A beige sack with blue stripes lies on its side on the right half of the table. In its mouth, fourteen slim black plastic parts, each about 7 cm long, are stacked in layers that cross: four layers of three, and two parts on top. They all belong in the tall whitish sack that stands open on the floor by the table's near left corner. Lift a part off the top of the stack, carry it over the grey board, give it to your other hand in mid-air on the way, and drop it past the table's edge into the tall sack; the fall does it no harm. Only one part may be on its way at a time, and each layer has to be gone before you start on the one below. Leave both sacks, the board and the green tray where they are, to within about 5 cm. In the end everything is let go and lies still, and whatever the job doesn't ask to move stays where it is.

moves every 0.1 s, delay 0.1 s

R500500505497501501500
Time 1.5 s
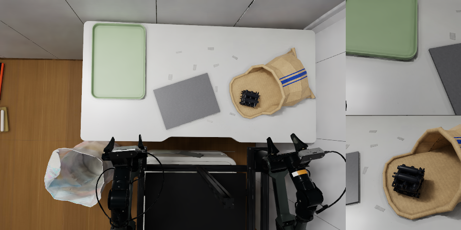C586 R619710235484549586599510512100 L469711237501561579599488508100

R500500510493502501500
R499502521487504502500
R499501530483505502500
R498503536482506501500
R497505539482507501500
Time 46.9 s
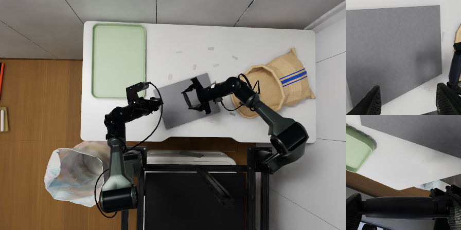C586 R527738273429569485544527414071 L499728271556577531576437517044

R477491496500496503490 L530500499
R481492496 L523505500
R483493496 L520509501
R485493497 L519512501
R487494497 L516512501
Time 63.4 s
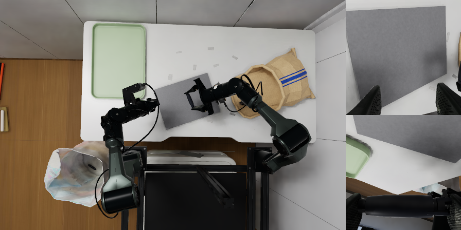C586 R530739273430570485544525414071 L497728270556577531576438517044

R467485496501495506490 L542497502501500497500
R476488496501496504490 L530499503
R481488497500498503490 L524503504
R483489497 L521507505
R484489498 L520510505
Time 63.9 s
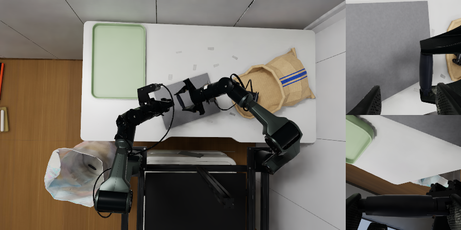C586 R521737272428568483547528416071 L509728271557575532576436515044

R485490498 L517511505498499498500
R488491498 L513509504498499498500
R491492499 L510508503
R492492500 L509508503
R493492501 L509509503
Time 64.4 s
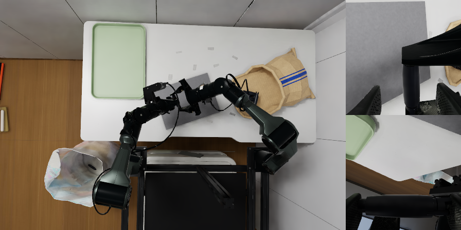C586 R516736271428567482546527416071 L514731273557575533575436516044

R493492501 L509509503
R493492500 L509509502
R494493500 L507507501
R496493500 L505505500
R497494501 L504503499
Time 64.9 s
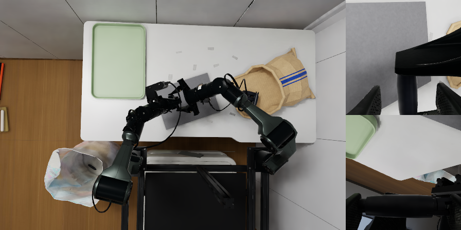C586 R515736271428567482546527415071 L516733274557575533575436516044

R497493501 L504503499
R497493501 L504503499
R497493501 L503502499
R498495500 L502501500
R499497499
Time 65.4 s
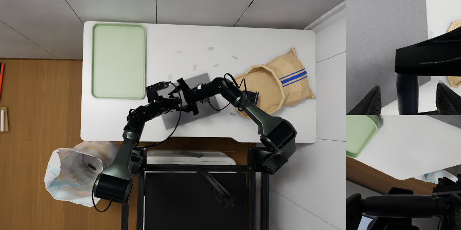C586 R514735272427567483546528416071 L516734274558575532575435516044

R500498499
R500498499
R500498499
hold
L500499500500500500460
L500499500500500500460
L500499501500500500472
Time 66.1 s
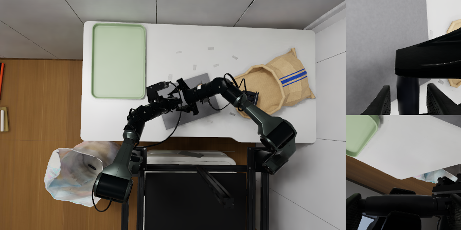C586 R514734271427567482546529416071 L516734274558575532575436517013

L501499501500500500489
L501499500500500500489
L500499500500500500489
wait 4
R502499501500500500530 L495498499
R505500502500500500530 L489498497
R510500504500500500524 L477499495
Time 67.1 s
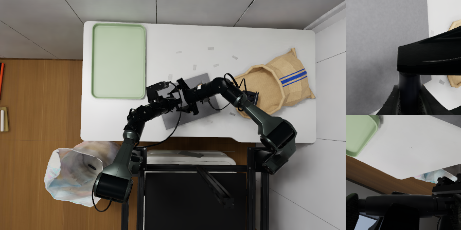C586 R514734271427567482547529416086 L516734274558575532575436517013

R515502505500500500505 L468500493
R523504506 L462504491
R528506506 L459506490498501501490
R530507505 L459507491497499501490
R530506504499501500500 L459507492497498502490
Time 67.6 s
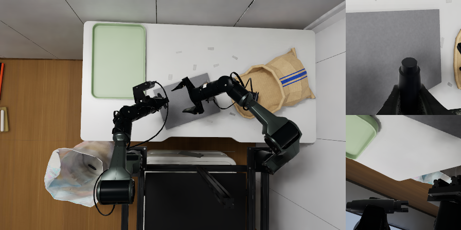C586 R521734273428567483547529417099 L502734274556576533575436518013

R529506503499503498500 L459508491496497502490
R529506503498504497500 L459508491495496503490
R530507502498505495500 L460508491493495503490
R531509503498506494500 L460507492493493504490
R532510502498507492500 L459507491493492504490
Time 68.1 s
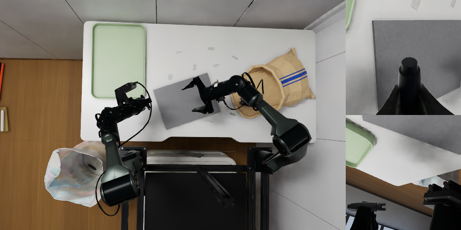C586 R532735274429569485545527415099 L484737273550580533576441527013

R532510503498508491500 L459507490492492504490
R533510504498509490500 L459508489492492503490
R533510505498510490500 L460508488492491503490
R533510505498510490500 L461508486493491503490
R533511505498510491500 L461507485493491503490
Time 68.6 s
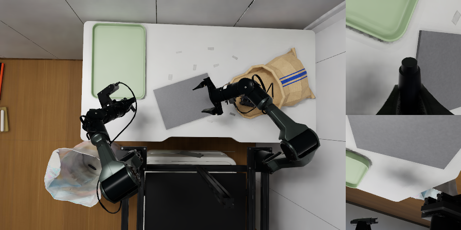C586 R543737273436576489539520410099 L466739270540586531576450541013

R532511505498510491500 L461507484492491503490
R533511505498510490500 L461507483492491503490
R533510505499510490500 L462508481492491503490
R533510504499510490500 L463508479493491503490
R533510504499509491500 L464508477493491503490
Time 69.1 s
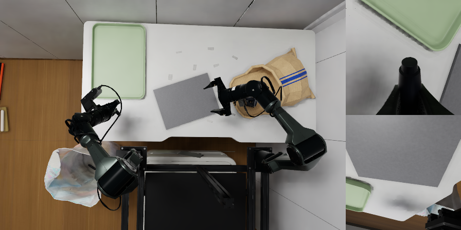C586 R556739274446584494530512405099 L447742264529592527573461556013

R533510504498509491500 L465508476493491503490
R533510504498510491500 L466508475493491503490
R533511503498510490500 L466508474493491504490
R533510503498510490500 L466508472493490504490
R533510503498509490500 L466508471493490504490
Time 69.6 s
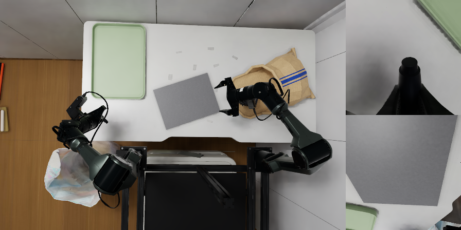C586 R567741275454589497521508403099 L434745256521595522568469567013

R533510503498509490500 L467508470493490505490
R533510502498509491500 L468508469493490505490
R534510500498509491500 L469508468493490505490
R534510500497509490500 L469508467493490505490
R534510500497509490500 L471508465494490505490
